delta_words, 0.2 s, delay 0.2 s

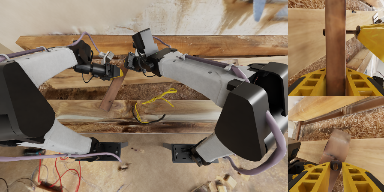R -78 402 351, -57 66 48, 80 59 14, 17. L -129 429 306, 78 60 17, 63 -75 -20, 21. Camera 553, -1 92 40, 100 1 0

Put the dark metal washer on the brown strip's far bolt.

R left 3 down 2 away 1 tipaway 0 close 5 L tipaway 0 close 21
